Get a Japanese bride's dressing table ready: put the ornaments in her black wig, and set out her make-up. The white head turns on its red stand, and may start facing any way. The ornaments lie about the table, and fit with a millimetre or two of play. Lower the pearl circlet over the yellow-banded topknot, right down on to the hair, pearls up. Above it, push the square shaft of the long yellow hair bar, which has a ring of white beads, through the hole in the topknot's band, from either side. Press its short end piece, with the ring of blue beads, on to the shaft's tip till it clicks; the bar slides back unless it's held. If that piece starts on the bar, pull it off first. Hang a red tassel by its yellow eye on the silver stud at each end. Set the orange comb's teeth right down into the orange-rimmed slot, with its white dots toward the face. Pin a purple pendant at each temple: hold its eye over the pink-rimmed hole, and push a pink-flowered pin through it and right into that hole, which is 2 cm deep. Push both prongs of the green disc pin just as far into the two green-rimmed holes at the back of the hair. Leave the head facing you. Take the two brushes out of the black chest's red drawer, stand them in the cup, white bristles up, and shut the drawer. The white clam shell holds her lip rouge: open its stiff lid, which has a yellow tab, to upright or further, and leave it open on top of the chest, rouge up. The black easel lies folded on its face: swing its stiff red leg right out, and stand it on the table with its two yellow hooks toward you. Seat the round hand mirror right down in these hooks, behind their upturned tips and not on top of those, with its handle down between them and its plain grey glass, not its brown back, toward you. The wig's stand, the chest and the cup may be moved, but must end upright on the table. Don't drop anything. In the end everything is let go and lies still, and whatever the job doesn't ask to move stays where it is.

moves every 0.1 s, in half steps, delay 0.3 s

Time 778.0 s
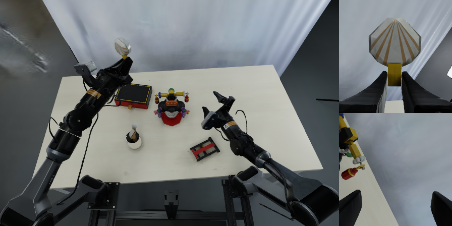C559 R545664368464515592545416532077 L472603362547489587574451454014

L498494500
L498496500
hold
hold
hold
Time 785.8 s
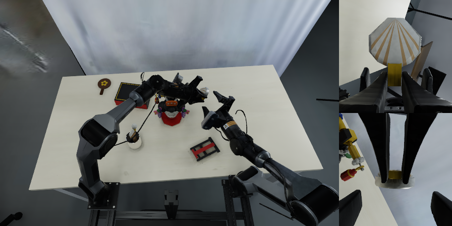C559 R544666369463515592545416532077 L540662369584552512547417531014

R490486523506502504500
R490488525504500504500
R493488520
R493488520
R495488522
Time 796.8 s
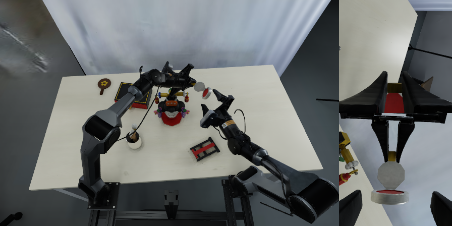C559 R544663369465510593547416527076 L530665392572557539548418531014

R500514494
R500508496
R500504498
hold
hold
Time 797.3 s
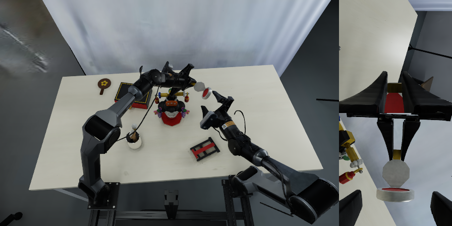C559 R544665368464512592547417529076 L530665392572557539548418531014

hold
L479494517508500507490
L458490535517500513490
L438484550525500518490
L426478561531500522490
L432478556531500522490
L432478552530500524490
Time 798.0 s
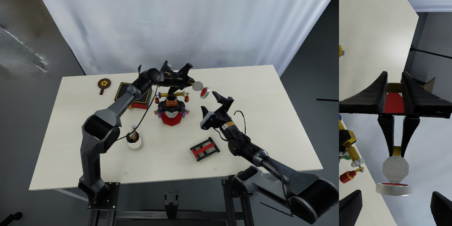C559 R544665368464512592547417529076 L526665396570558541551419527014

L428480549530500526490
L431478547528500526490
L425484549526500526490
L421488549526502528490
L423496545524502530490
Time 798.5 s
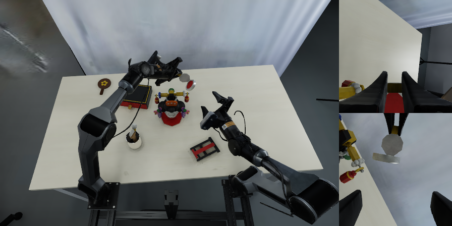C559 R544665368464512592547417529076 L513662405562560551562423515014

L421506543520502531490
L421512543518500533490
L417516542516500533490
L442508530512500525490
L440508528512502525490
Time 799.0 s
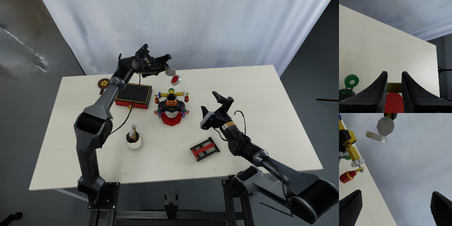C559 R544665368464512592547417530076 L496663415550563559576436504014

L432510529512502527490
L422512533512502533490
L436508526510500525490
L436512526508502527490
L430516527508504529490
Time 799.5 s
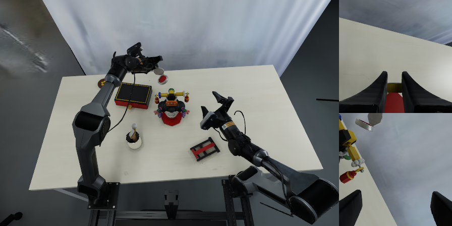C559 R544665368464512592547417530076 L483667420540568562586450500014

L422524529508504533490
L422538531506504534490
L430548531502506536490
L440552528500508534490
L446560526498510534490
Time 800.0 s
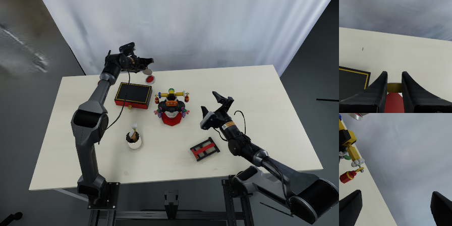C559 R544665368464512592547417530076 L471672425530571563593464497014

L450564525496512532490
L454564523496512530490
L465544518498508524490
L469536514499508520490
L473528512501506518490
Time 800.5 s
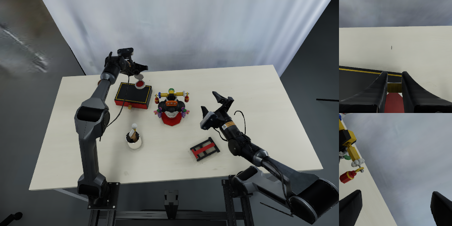C559 R544665368464512592547417530076 L459688429518580558598485491014

L473526512501508516490
L475524512501506514490
L477520512501506514490
L481512513503504512490
L483506511503504510490
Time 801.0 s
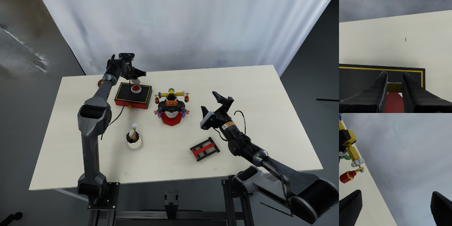C559 R544665368464512592547417530076 L456696430513583554599493487014

L485504511503502508490
L487504511506502506490
L487506511506502506490
L487504511506502506490
L489504509504502506490
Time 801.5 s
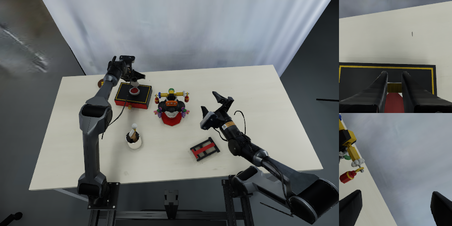C559 R544665368464512592547417530076 L454700431511585552599496486014

L489504507504502506490
L490500505504502506490
L490496505504502504490
L490496505504500504490
L490496505504500504490
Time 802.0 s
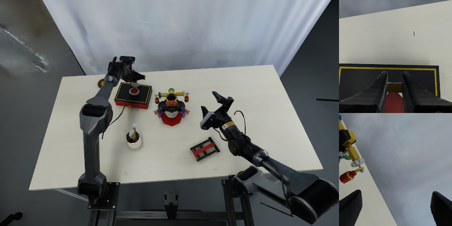C559 R544665368464512592547417530076 L453702431510585552599497485014

L492496505
L496496504
L498498502
hold
hold
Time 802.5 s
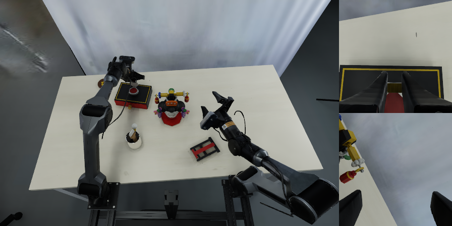C559 R544665368464512592547417530076 L452702432509584553599499485014

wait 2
L500504502
L500510504
L500512504
L500510502
L500510500
L500508500
L500506500
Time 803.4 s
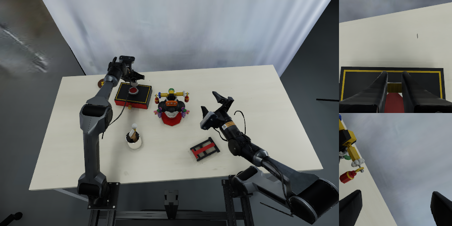C559 R544665368464512592547417530076 L452702432509584554599500485014

L500504500
L500506500
L500504500
hold
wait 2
R482514495492496503500 L500486500
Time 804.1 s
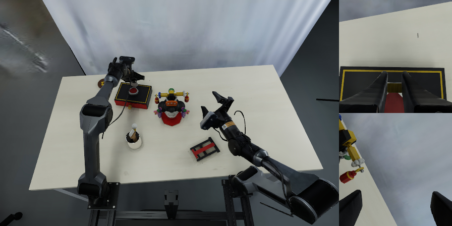C559 R544665368464512592547417530076 L452703432509584554599500485014

R467528490483492509500 L500468498
R451544483475488512500 L507448484500494496490
R441558480467486514500 L514430471501490492490
R451550483471488512500 L516432471501490492490
R455546481473490510500 L519432457499486488490
R453544479473490510500 L524436441497482486490
R451546477471490510500 L527438432495478482490
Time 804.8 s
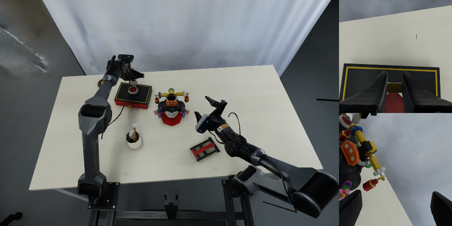C559 R535672364455523586549425545076 L452695430509583555599497489014

R452550473469490510500 L527438426497478482490
R450548469469490510500 L525440424497476480490
R450546467469490510500 L523442421497476480490
R465530480480494507500 L518458447499482486490
R468532476478494506500 L516462445499484486490
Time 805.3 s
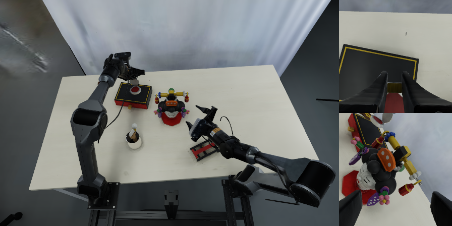C559 R527681359448534578549437560076 L456685420510583554599487502014

R462536469476494504500 L515464433497480484490
R455544459472492506500 L516460419497478482490
R466530472480494503500 L514464443501484486490
R468532470478496502500 L512468441501482486490
R467538462474496502500 L511472433499480484490
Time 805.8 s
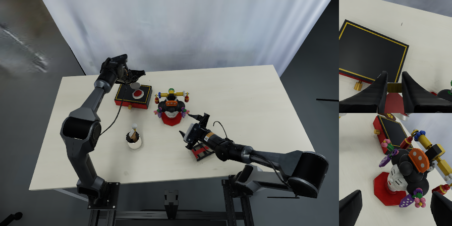C559 R519690351441546567547452574076 L459677405511583554595476519014

R461544453470494504500 L509472420497476480490
R463544451470494502500 L522482419494474478490
R467542454472496502500 L530496420492474475490
R473532462480496501500 L531504434491478479490
R483518481488498501500 L538520444487480483490
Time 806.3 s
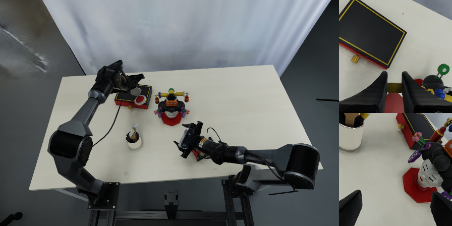C559 R514697343438554557545465582076 L460673392512583554589467531014

R490506493 L545530451485480483490
R494502500 L549536453483480483490
R494502502 L550540449481478485490
R494502502 L548542447481478485490
R494502502 L546542445481478487490
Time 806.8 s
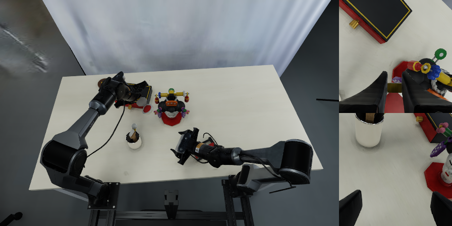C559 R510702337437559550544475586076 L468677380514587548578461548014

R496500502 L544542443481478489490
R496498502 L542542441481476489490
L540542441483476491490
L534542438482476493490
L530536442484476495490
